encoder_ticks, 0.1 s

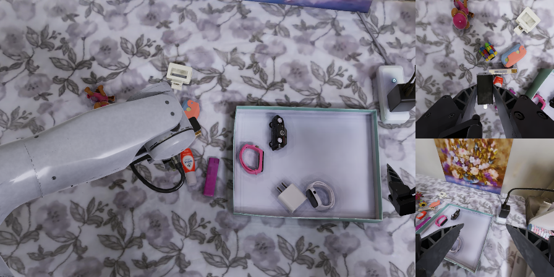R joints 13 26 -45 -132 65 15 -7, 360 -299 205, 80 22 -56, 28 -96 2, 78. L joints 16 -49 8 -99 -158 -4 74, 402 131 89, 12 7 -99, 52 -86 0, 26. Camera 97 40 1091, 32 1 -95, 3 -100 0
2198,2342,1539,544,2792,2213,1970,78,2227,1492,2141,920,253,2004,2894,26

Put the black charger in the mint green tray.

2198,2342,1539,544,2792,2213,1970,78,2225,1459,2145,911,262,2013,2899,0
